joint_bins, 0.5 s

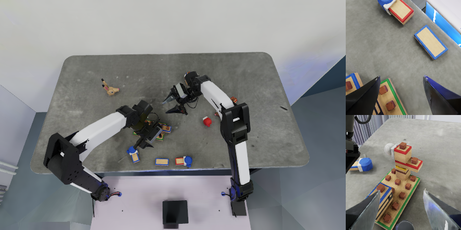R joints 23 130 110 -60 -65 -78, 374 22 140, -29 86 -41, 95 30 -5, 53. L joints -35 92 65 -53 24 95, 218 66 97, -14 -44 -89, -76 62 -18, 53. Camera -90 -9 918, 48 0 -88, 0 -100 0

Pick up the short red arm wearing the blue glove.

128 128 128 128 128 128 154 98 106 71 209 128 17 156
